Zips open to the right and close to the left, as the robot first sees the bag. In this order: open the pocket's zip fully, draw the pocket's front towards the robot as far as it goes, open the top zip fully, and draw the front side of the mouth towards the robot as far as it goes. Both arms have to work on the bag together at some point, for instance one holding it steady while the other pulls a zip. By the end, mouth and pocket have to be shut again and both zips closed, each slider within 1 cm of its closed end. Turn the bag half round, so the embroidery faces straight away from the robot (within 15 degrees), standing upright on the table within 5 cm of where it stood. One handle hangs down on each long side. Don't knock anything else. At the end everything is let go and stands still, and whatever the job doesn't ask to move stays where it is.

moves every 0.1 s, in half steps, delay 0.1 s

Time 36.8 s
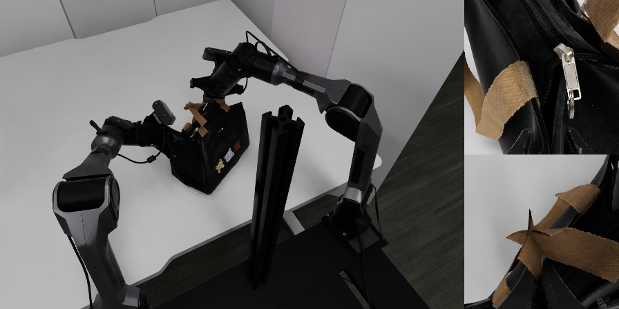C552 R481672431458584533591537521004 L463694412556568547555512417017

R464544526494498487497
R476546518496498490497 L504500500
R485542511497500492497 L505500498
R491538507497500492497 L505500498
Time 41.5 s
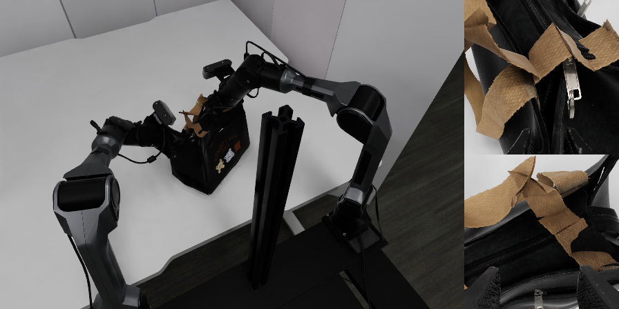C552 R491680427461586534578511562046 L463694412556568547554512417017

R506498457523460511478
R500496461519466512489
R496496466514474512500
R494494472512480513500
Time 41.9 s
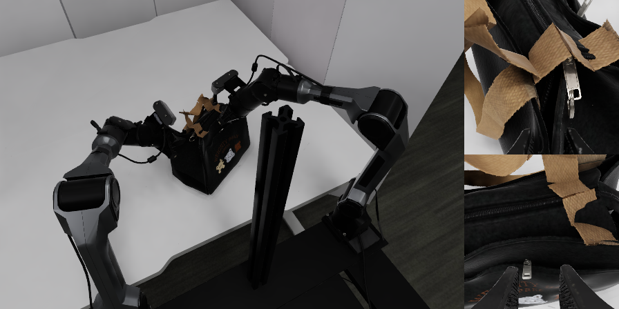C552 R496683422455582535564503577024 L463694412556568547554512417017

R493492475510484513500
R489488478507486514500
R488488480507486514500
R488488482506488513500
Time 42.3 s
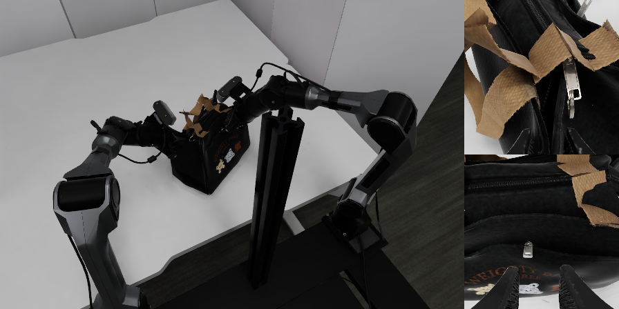C552 R499685419453581534558499581024 L463694412556568547554512417017

R488488482506488513500
R486486481506490513500
R483484484506492513500
R478482489504494512500
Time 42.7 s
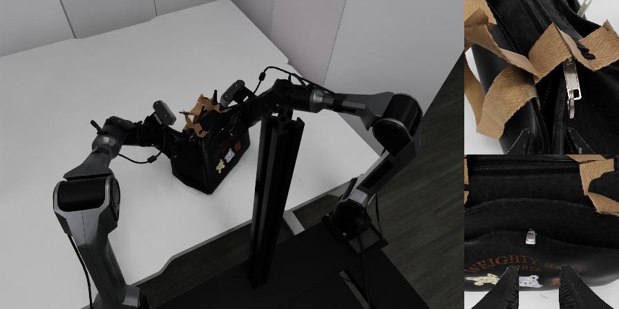C552 R500686418451581534554498584024 L463694412556568547554512417017

R478480491503494514500
R478480491503496514500
R478480491503496514500
R478480491502496512500
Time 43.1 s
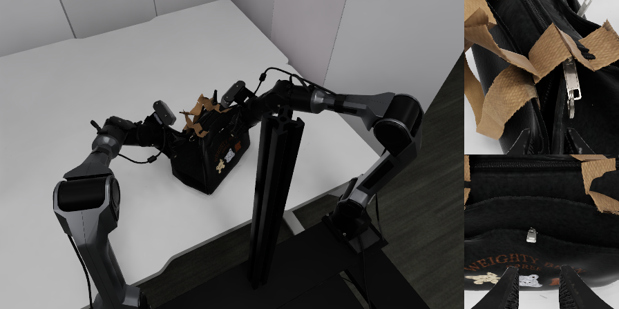C552 R500686418450580534553498585024 L463694412556568547554512417017

R481482493501498509500
R488488493501498507500
R491490496
R494492500
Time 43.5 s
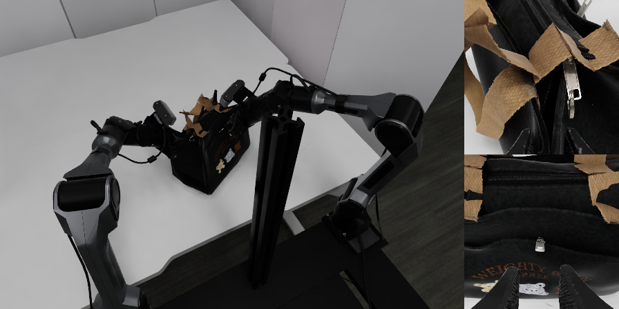C552 R498684417447577534553499585024 L463694412556568547554512417017

hold
hold
hold
R491520507
R483536515
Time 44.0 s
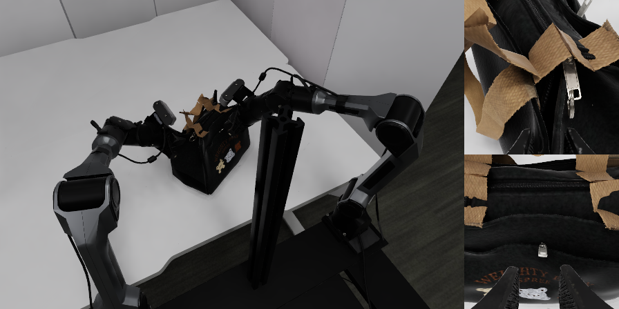C552 R498684417445577534552499585024 L463694412556568547554512417017

R481544516
R483546515
R486542514
R488536513
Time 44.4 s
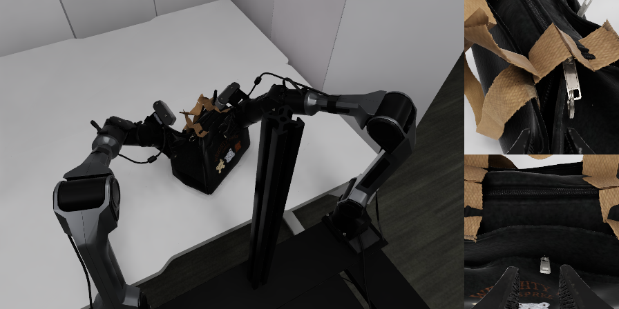C552 R494688419445576534552500585024 L463694412556568547554512417017

R494528510
R496526509
R496526509
R496526509
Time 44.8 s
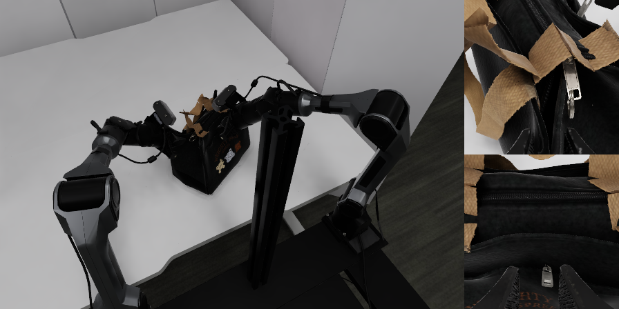C552 R492691420444576534552500585024 L463694412556568547554512417017

R496526509
R496526509
R499522508
R501516507
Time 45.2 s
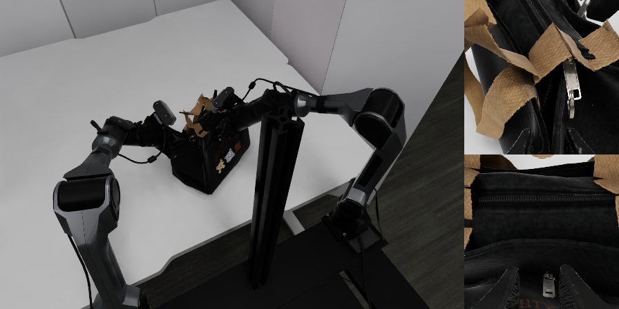C552 R491693420444576534552500585024 L463694412556568547554512417017

R504512506499502497476
R504512506499502497476
R505512504499502497491
R505512504499502497494
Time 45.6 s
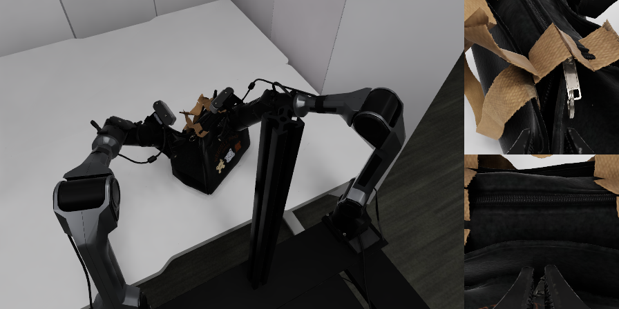C552 R491694421445576534552500585007 L463694412556568547554512417017

R503512503499502497494
R503510503499502497494
R503510503
R504510501
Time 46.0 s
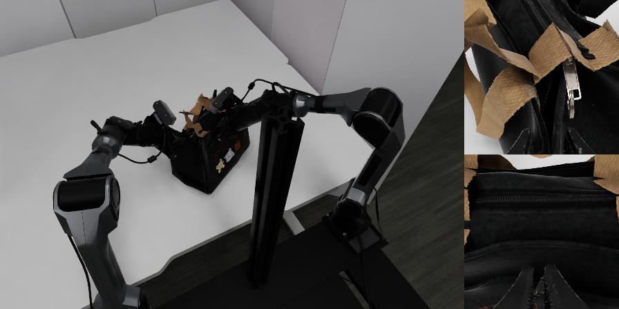C552 R491694421444576534552499585007 L463694413556568547554513417017

R504510501
R504508500
R504508500
R504508500
R504508500
R504508500
R517504516
R529500529
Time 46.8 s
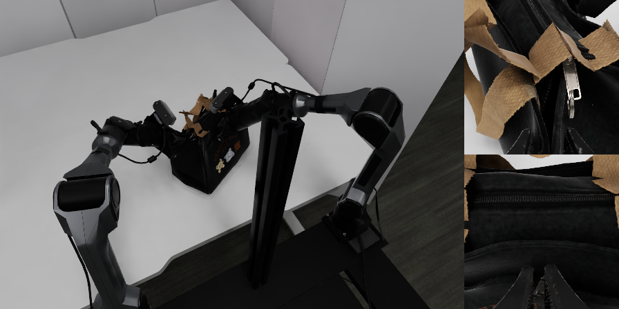C552 R491694422445576535552499585007 L463694413556568547555513417017

R538500539
R542500540
R543500539
R543498539
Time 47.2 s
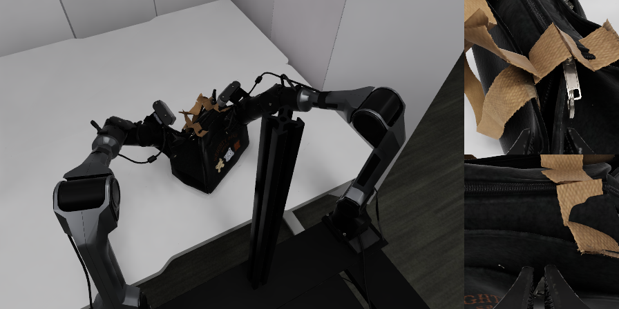C552 R497694429446576535553498585007 L463694413556568548555513418017

R541496538
R539494537
R528496522
R519498512
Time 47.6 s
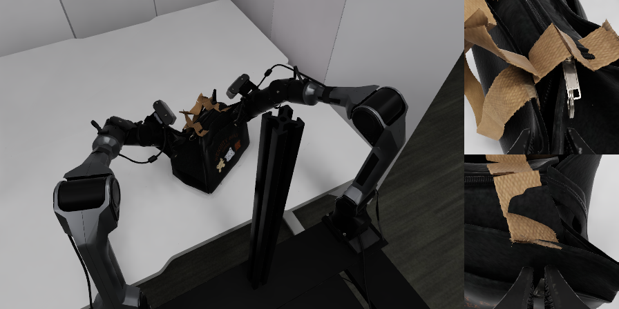C552 R502694434445576534553500585007 L464694413556568548555512418017

R529498503 L491500501
R541498495 L486500503
R555498487 L485502505
R562498484 L479502509
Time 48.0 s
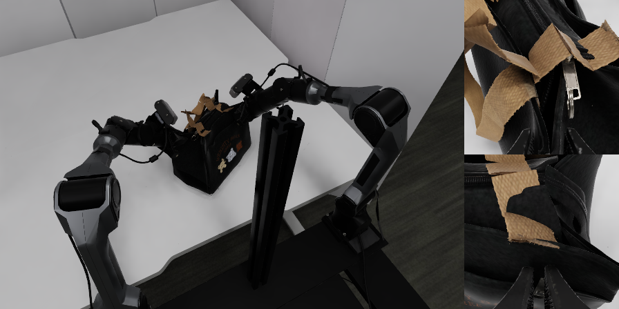C552 R504694433444576532553503585007 L465694412558567546554512416017

R562498484505496493494 L471504514
R557502486507496494494 L466504515500494504490
R552504488507496492494 L464504514500492504490
R541506495507496492494 L462506513500492504490
